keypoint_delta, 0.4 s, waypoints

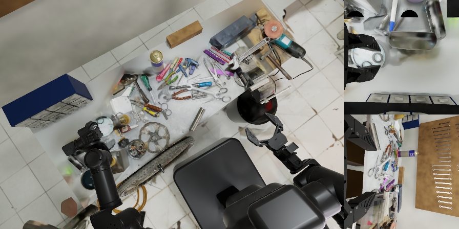R 391 955 71, -58 28 76, 79 -3 61, 108. L -397 1057 21, -15 97 19, -47 -24 85, 42. Camera 1110, 0 100 9, 100 0 0

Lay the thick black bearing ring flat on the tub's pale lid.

L543360477500483533501500529
